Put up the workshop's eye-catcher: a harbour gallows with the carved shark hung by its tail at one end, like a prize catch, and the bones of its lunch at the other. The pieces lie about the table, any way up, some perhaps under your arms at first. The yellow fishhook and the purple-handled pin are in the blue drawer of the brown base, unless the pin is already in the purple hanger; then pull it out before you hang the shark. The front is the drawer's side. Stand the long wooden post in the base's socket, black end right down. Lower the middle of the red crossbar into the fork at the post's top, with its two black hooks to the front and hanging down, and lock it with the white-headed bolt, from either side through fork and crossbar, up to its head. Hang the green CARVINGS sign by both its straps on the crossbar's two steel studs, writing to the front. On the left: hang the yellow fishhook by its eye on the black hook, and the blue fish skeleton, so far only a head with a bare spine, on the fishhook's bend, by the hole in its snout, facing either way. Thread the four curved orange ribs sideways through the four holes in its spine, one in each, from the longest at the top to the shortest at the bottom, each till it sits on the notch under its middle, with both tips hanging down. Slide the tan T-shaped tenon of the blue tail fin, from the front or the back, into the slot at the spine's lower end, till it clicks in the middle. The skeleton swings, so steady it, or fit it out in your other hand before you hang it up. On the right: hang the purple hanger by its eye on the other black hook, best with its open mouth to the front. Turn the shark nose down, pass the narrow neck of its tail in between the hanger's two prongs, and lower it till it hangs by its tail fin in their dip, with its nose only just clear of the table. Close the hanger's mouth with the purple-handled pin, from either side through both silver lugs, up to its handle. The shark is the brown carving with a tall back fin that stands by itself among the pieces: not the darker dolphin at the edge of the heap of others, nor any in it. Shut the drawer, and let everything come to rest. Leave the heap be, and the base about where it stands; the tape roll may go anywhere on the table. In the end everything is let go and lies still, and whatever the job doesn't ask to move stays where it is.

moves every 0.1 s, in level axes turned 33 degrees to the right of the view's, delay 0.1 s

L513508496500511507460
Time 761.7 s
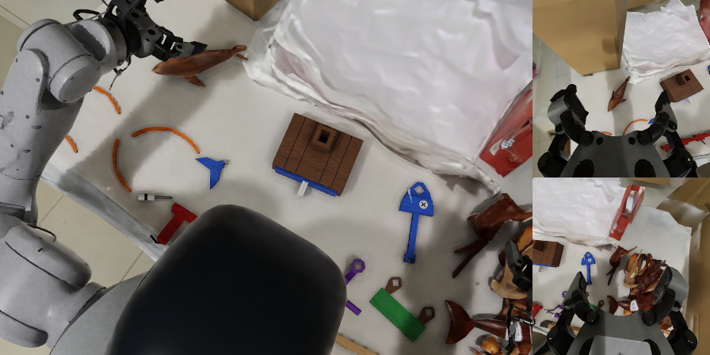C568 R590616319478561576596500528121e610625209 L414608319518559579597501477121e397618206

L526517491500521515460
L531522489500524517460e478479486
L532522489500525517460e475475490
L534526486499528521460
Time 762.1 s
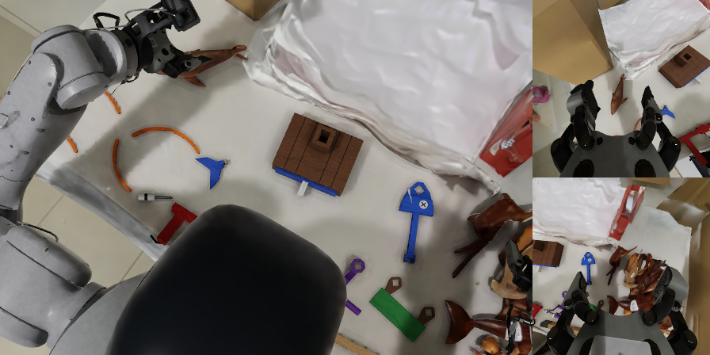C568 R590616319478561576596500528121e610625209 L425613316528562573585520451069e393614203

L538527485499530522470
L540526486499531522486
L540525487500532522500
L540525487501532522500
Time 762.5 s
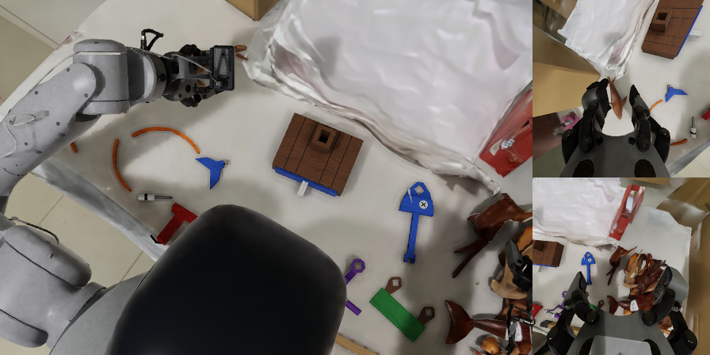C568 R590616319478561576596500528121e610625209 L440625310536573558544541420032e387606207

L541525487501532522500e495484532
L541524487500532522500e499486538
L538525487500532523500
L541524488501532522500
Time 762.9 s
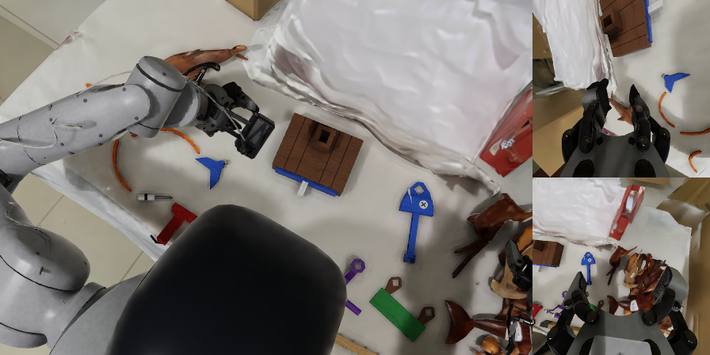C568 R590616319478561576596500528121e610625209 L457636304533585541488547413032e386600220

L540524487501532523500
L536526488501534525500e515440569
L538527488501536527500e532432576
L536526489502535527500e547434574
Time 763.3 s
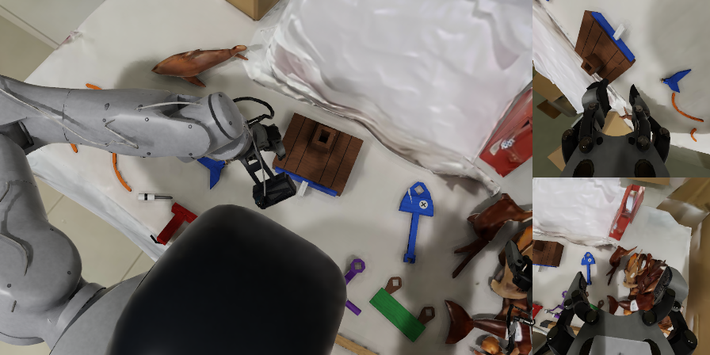C568 R590616319478561576596500528121e610625209 L473646298524593529442538428032e390585242

L532525491503534526500e560437566
L524520494503528522500e561449549
L521516496502522518500
L522515495501520516500
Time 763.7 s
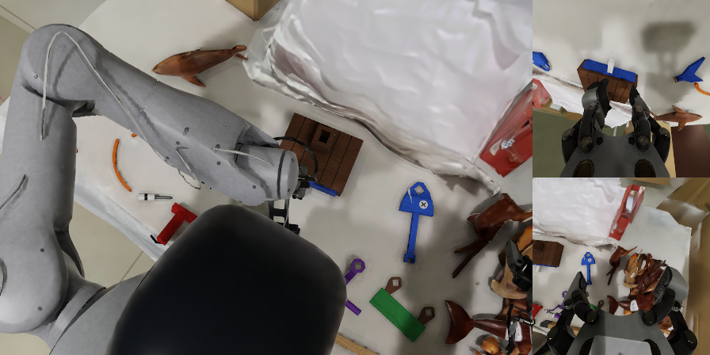C568 R590616319478561576596500528121e610625209 L486655293505597524409515462032e411564265

L524515494501521515500e566470519
L514508498501513509500e542479510
L503501503502504503500
L498499503
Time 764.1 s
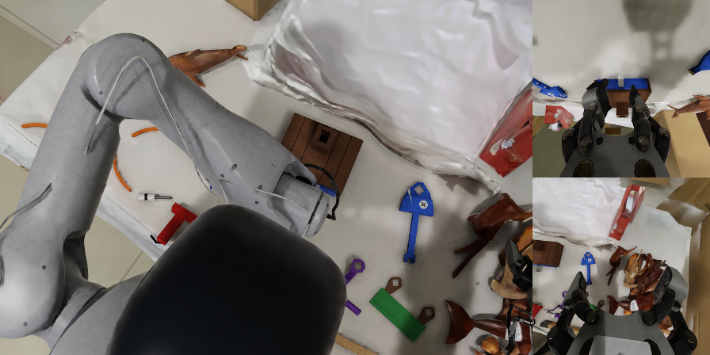C568 R590616319478561576596500528121e610625209 L494660291495597525401500483032e431555272

hold
hold
hold
L499509505
L498518509500499500500
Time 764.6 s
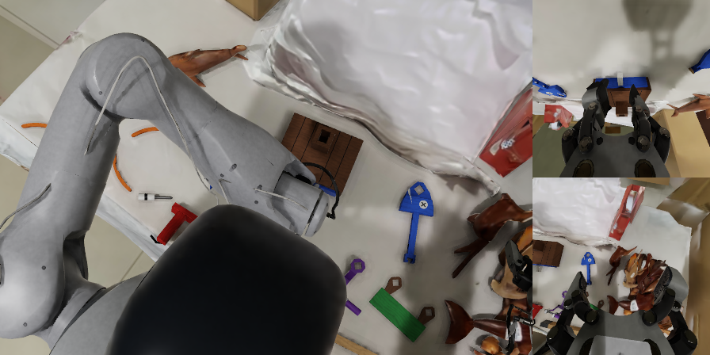C568 R590616319478561576596500528121e610625209 L493660292496597526401500483032e431555272

L497524508e515502503
L498525506e519498503
L497517507
L498512505
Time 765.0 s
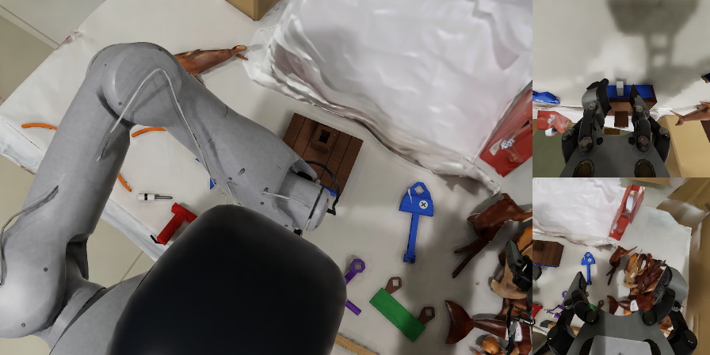C568 R590616319478561576596500528121e610625209 L493669295496597525402500482032e435556273

L500507501500499500468e510496501
L500503499500499500468e508494500
L498500500500500501481
L499499501500500500489
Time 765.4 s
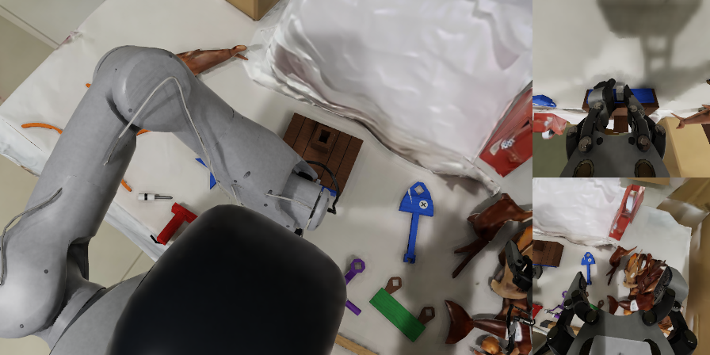C568 R590616319478561576596500528121e610625209 L493671295495597525402500481012e438556273

L499500501500500501488
L499500501500500501488
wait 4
L501499491
L503499480
L507500469
L509500465e518489500
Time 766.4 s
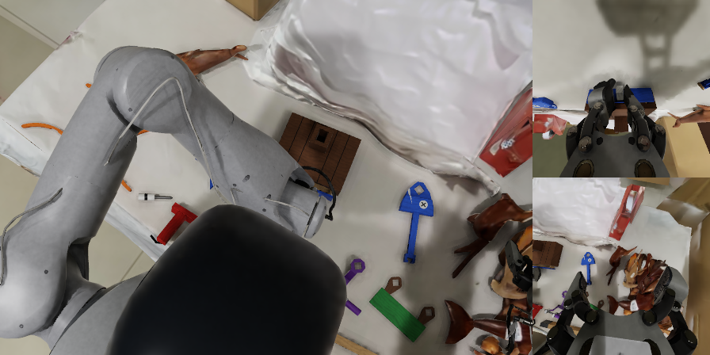C568 R590616319478561576596500528121e610625209 L493671291494596526402499480012e439556273

L510500462e522488499
L508500462
L507500470
L506500478
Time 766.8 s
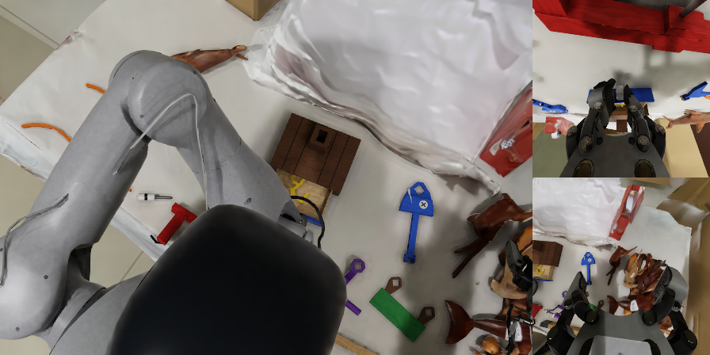C568 R590616319478561576596500528121e610625209 L495671277494596526402499480012e445554273

L504500487
L504500490
L503500494e506495499
L503500496e505495499
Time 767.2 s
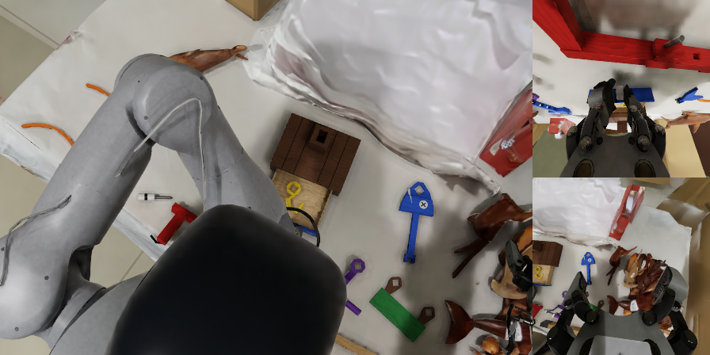C568 R590616319478561576596500528121e610625209 L496671272494596526402499481012e447554273

L502500498
L502500498
L502500498
L502500498
L502500499
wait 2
R493509485498493497460 L501500499500500499521
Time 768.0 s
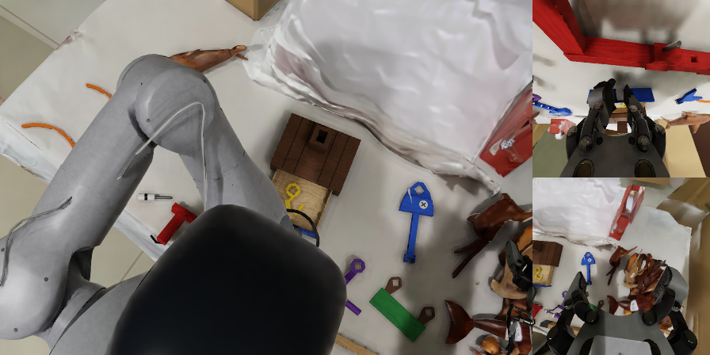C568 R590616319478561576596500528121e611624208 L496671272494597525402499481012e448553273

R485518469496485494460 L501500499500500499521
R480527456495480492460e517485459 L501490497500500500516
R478531450494478491460e521478454 L501480495
R477536443492475488460 L501478496
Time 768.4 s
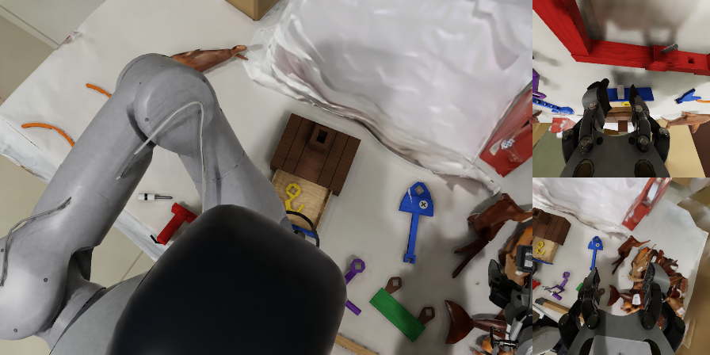C568 R583623307466566567587494550072e613622199 L497669270495597525402500481031e448552273

R475536442492474489474 L500480497
R474536442492474490490e513474466 L484487508500499500500
R473536441492473490500e517468470 L470492519500498499500
R471538440490472490500 L455495527500495499500e459484492
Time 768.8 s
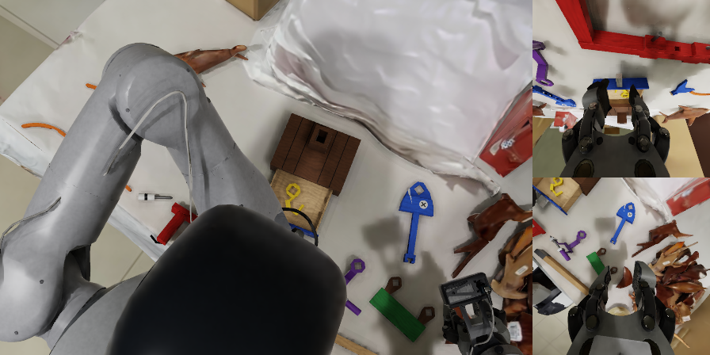C568 R572637284456578545560489579039e618613185 L494662271496597525402501481031e443545271

R469538443488472492500 L449494529500495499500e456482488
R466537445487471494500e526467515 L445493533501494500500
R466535447487471494500e532461533 L444493532501494500500
R471532453487474495500 L451494528501495500500
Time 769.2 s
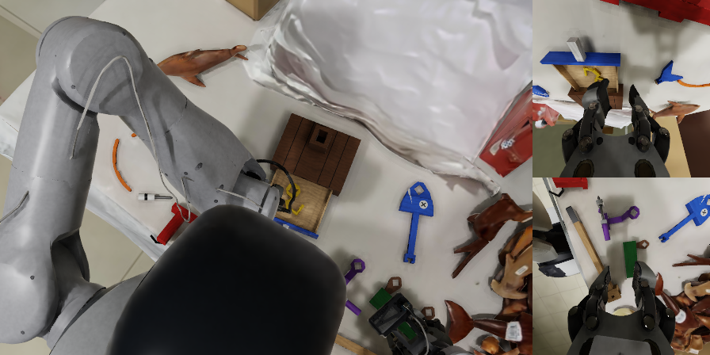C568 R559652262452587513523499597039e626603185 L475660283497597525403503475031e425540267

R474527462488477496500 L457494524500495500500
R481521473491482496500e506497543 L465495520500496499500
R484516480493485497500e497511531 L469496519501496500500
R491508491496492499500 L482498510501497500500e495494494
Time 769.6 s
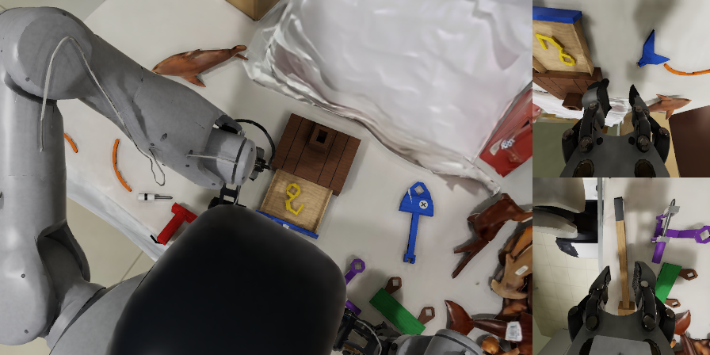C568 R549662246457589484493514599039e632597201 L460658292497597525404504471031e414536261

R495501500 L493499504e501496498
R500500502 L497500501
hold
hold
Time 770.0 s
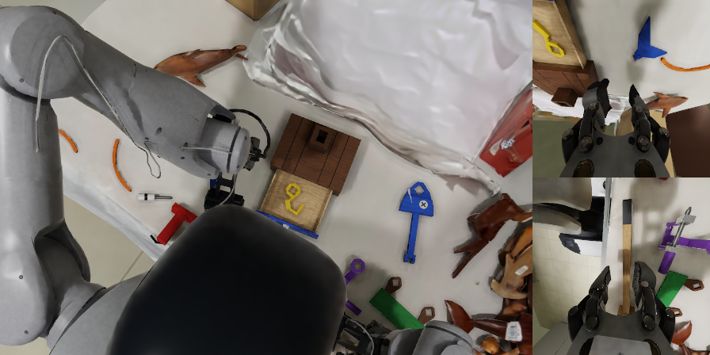C568 R547663245458589480489517598039e630600204 L457658294496597526405505469031e412535259

hold
R495507501504500502500
R491514502508500504500
R488518497508500505500
R486519496509500505500e499500486
R488515494505500504500e501497495
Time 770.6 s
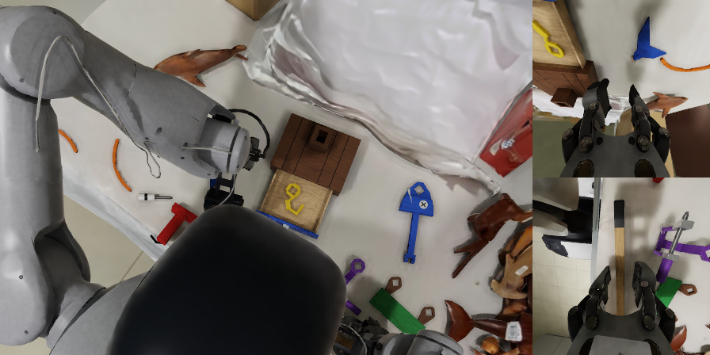C568 R544669247454588492489503599039e629602199 L457658294496597525405505469031e412535259

R494512493
R496508498
R496506500
R498503500501500500461e503495506
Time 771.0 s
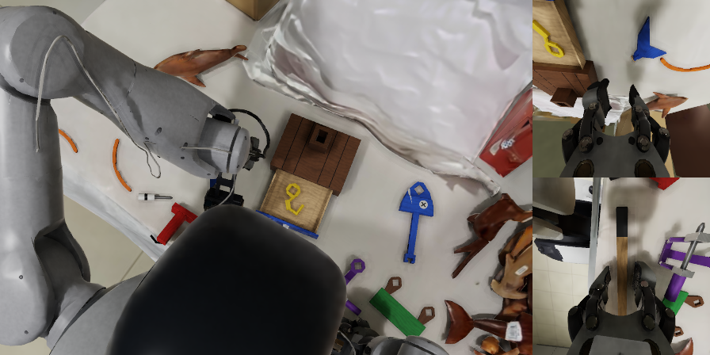C568 R541674245452587494488501599039e629602198 L457658294496597525405505469031e412535259

R500501500501501500461e504493506
R502500500500500499475
R501500501500500500484
R501500501501500500484
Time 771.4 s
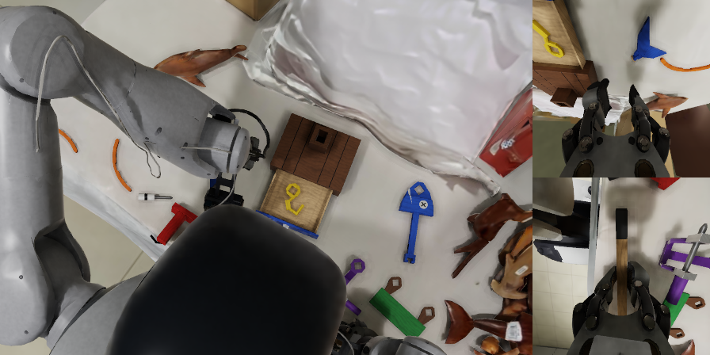C568 R540674245452587494489500599017e629602199 L457658294496597525405504469031e412535259

R501500500500500500484
hold
hold
hold
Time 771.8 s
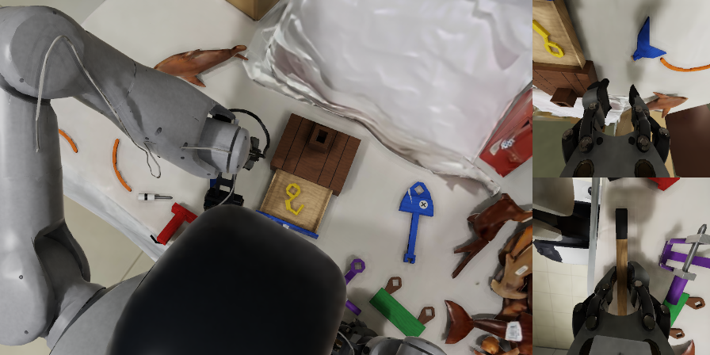C568 R540674245451587494489500599017e629602199 L457658294496597525405504469031e412535259

hold
R500488501497500498490 L491493495
R500477501494500496490 L482487491500499500500
R499466510497499497490 L487491493
R500462516499499498490 L497497498
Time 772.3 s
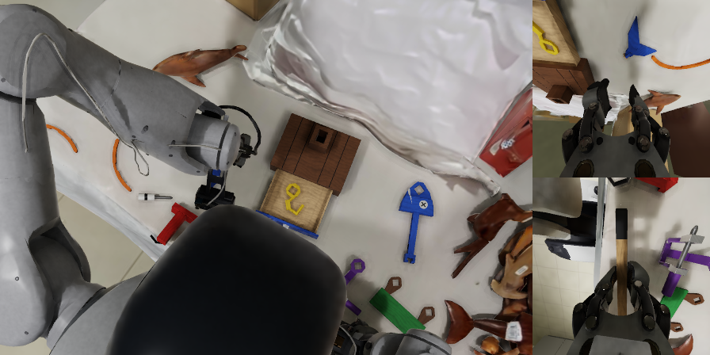C568 R541668245455588488489508599017e629602203 L452655292496597526405504468031e409532256

R500459523
R500457527503499499490e504487528 Le506495501
R493461540512491495490e491505543 Le507494501
R488466551520484491490
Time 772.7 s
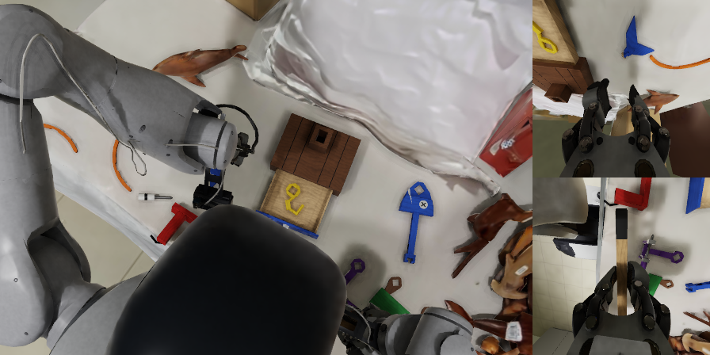C568 R541653253459590487486507599017e629600214 L452654292496597526405504468031e409531255

R473468558525478491490
R471473561527476489490e478473578
R473475563529474486490e475463573
R473474563529474486490
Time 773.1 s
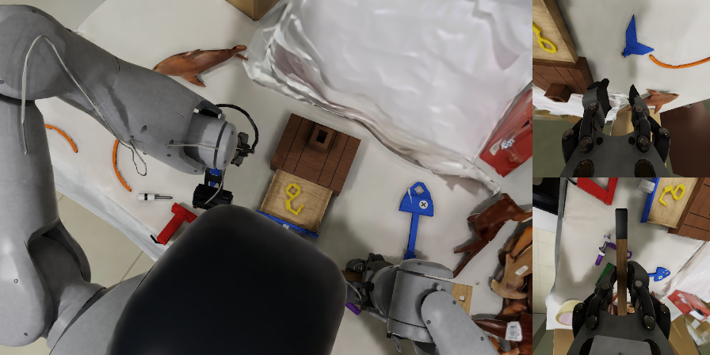C568 R533642275474596509456480588017e620598239 L452654292496597526405504468031e410531256

R468477558527474486490
R465481554527475487490e468458545
R460484550526475487490
R463486550527476485490
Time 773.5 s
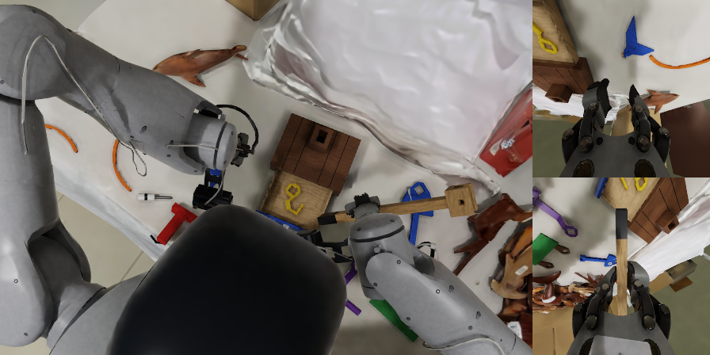C568 R520635299483591539424463553017e607584259 L452654292496597526405504468031e410531256

R459488547527476485490
R456492542525476485490e453459522
R459496534522480487490e456471517
R463497529519483490490 Le504496500
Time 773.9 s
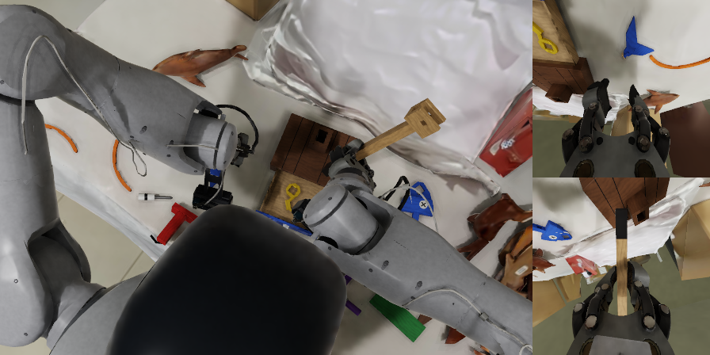C568 R503630318482574564406468510017e591565271 L452654292496597526405504468031e410530256

R468499522514486492490 Le504496500
R474500518512489493490
R485500509507494496490e479482502
R495501501e489485500
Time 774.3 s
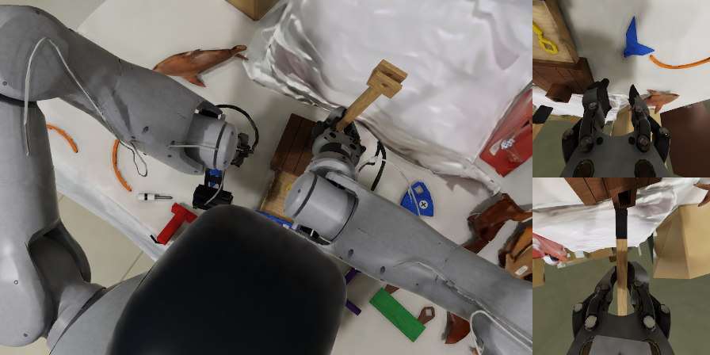C568 R492630326476563574403478488017e580560274 L452654292496597526405504468031e411530256

R499497501
hold
hold
hold
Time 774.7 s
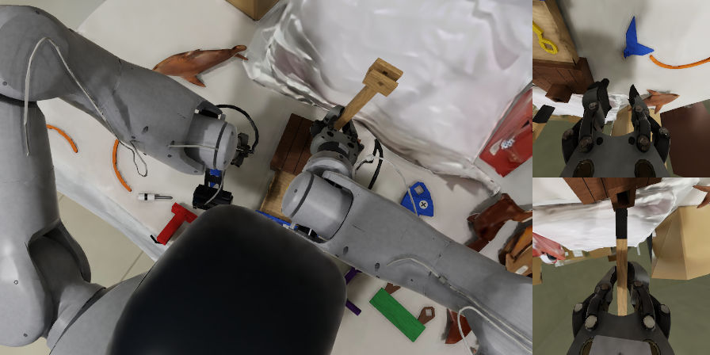C568 R491630327476562575403480486017e577557274 L452654292496597526405504468031e411530256

R495501501500497501490
R492502502501494501490
R496506502501497500490e490486499
R500510501e487487499
R500508501
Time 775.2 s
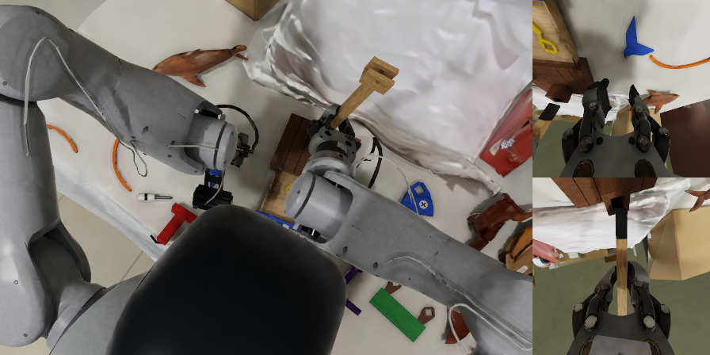C568 R489632327472562574404478482017e575554274 L452654292496597526405504468031e411530256

R500507501
R501505502e492492499
R502504503501499499490e491489498
R500501501505499496490
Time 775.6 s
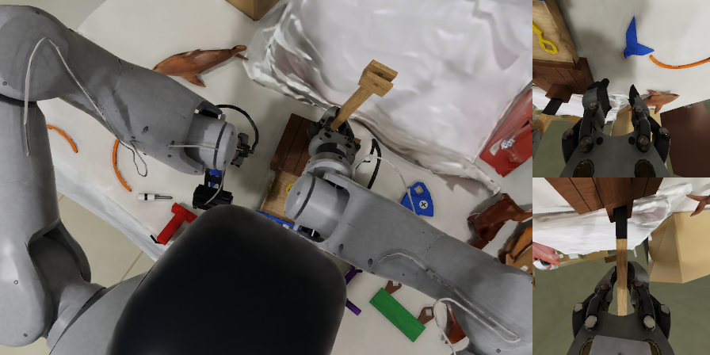C568 R489635327472561574404478482017e572552274 L452654292496597526405504468031e411530256

R497501497507499494490
R494504494508499492490e473496500
R494506492509499491490e467495498
R494506492508499491490
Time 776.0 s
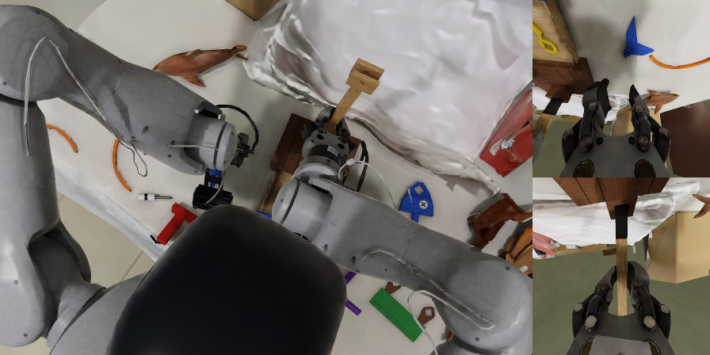C568 R488634326476555580403488479017e565551273 L452654292496597526405504468031e411530256

R495506492506499493490
R496507494504499495490e478496496
R498507495502500497490e478492495
R498503497
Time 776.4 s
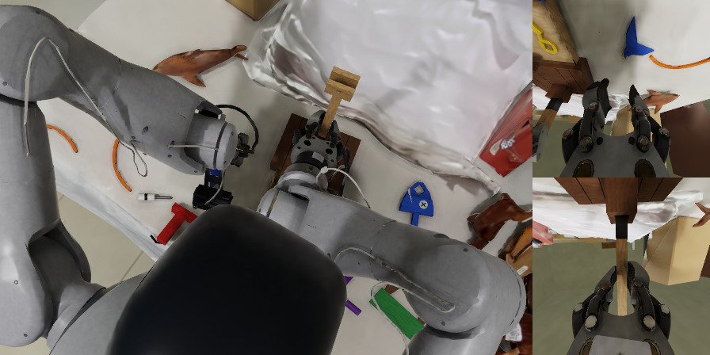C568 R486636324480550584402498478017e556550273 L452654292496597526405504468031e411530256

R499502498
R500502499
R500502499
R500502499
R500502499
R500502499
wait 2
R500507499
R500513499
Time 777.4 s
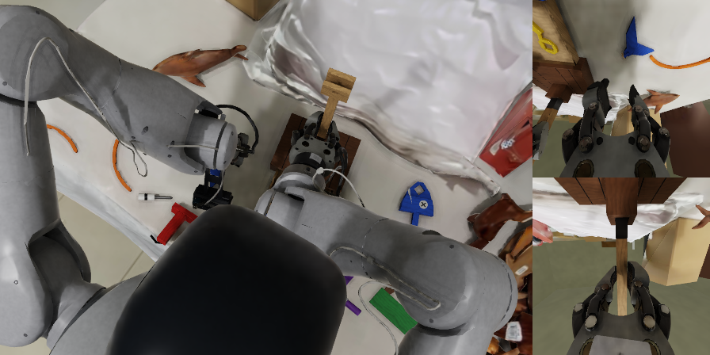C568 R486637324481550585402499478017e553550272 L452654292496597526405504468031e411530256

R500517499
R500518499
R500511499e494505500
R500504500e496500499
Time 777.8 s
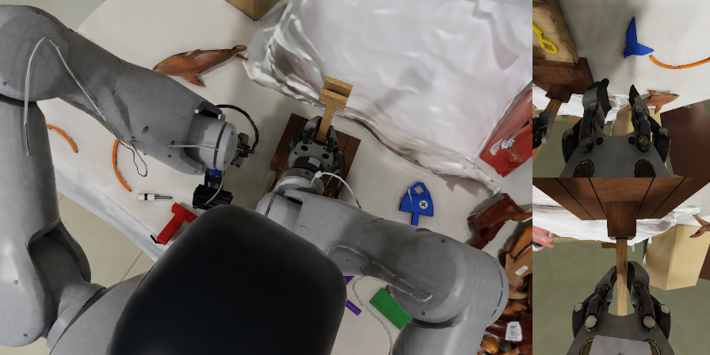C568 R486643324481550585402499478017e551553273 L452654292496597526405504468031e411530256

R500502500500500500522
R501502500499500500522
R501502500499500500518
hold
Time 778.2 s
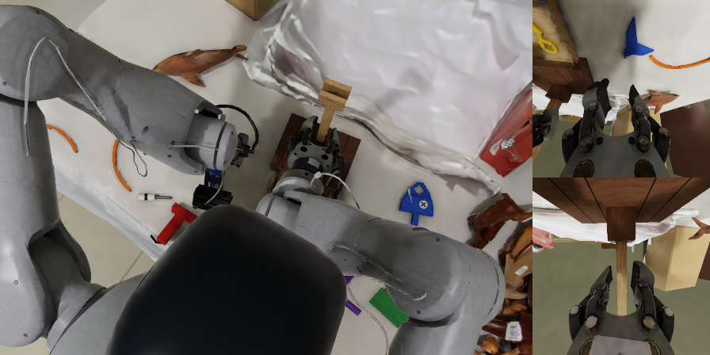C568 R486644324480550584402499478036e550553272 L452654292496597526405504468031e411530256

hold
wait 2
R503493491
R505488481
R521494477492498497492
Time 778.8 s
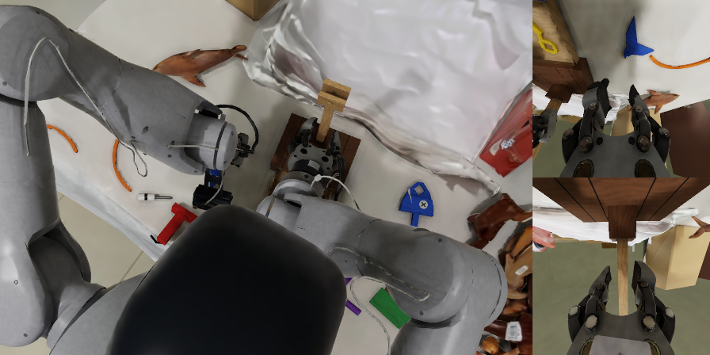C568 R487642321481550584402499478038e552552272 L452654292496597526405504468031e411530256

R538502478484497494492
R553508490480497493495
R558514497477497492500e538463487
R566518501475498491500e535468484
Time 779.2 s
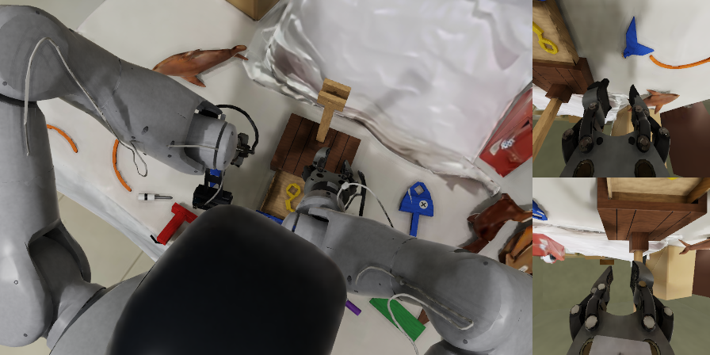C568 R501646313481572567404500472031e563541270 L452654292496597526405504468031e411530256

R568518501474497490500
R569518502474498490500
R566517504475498491500
R556515504479498492500
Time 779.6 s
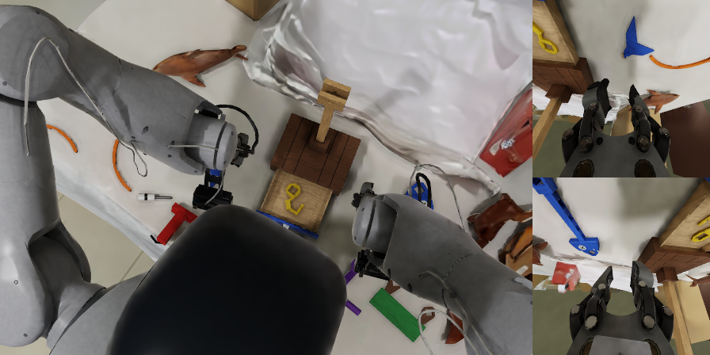C568 R528656310489595531406501465031e574533266 L452654292496597526405504468031e411530256

R549514504483499493500
R539514501484499495500
R535513500486499495500
R519508502493499497500
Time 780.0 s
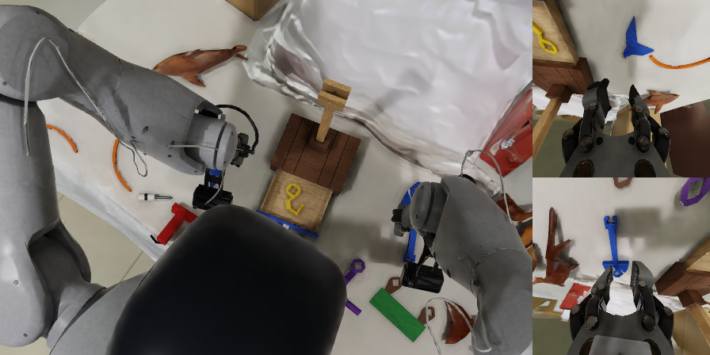C568 R546661310498600504407499462031e576535267 L452654292496597526405504468031e411530256

R506503502e504505502
Re505502500
hold
hold
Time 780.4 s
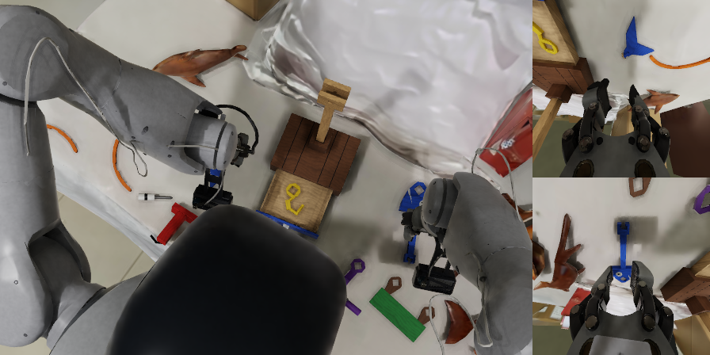C568 R550663310499600500408500462031e576538268 L452654292496597526405504468031e411530256

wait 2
R499511500
R497522501
R497525500
R498524500
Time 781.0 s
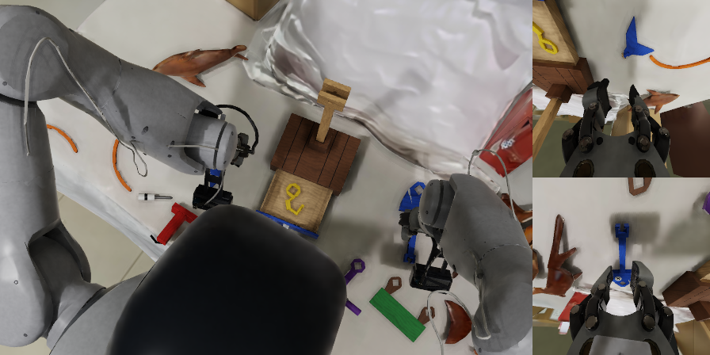C568 R549668310499600500407499462031e576541270 L452654292496597526405504468031e411530256

R499517500
R500511499
R501505501500500500469
R501502501500500499469
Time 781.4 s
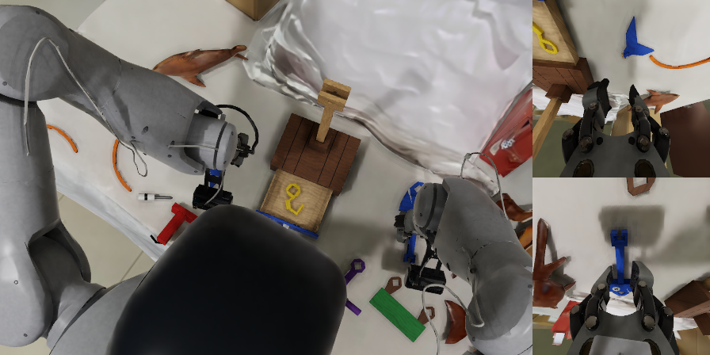C568 R548674310499600500408499462025e575546271 L452654292496597526405504468031e411530256

R500500501500500500482
R500500500500500500490
R500500500500500500490
R500500500500500500490
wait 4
R499488499500505500490
R499475497500509500490
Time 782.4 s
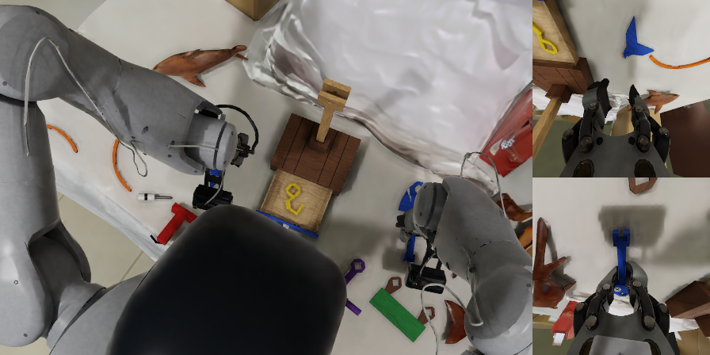C568 R549673310500600500407500463012e575546271 L452654292496597526405504468031e411530256

R496479496501521500490
R494489493501532500490
R492497488500536501490
R492499488500538501490
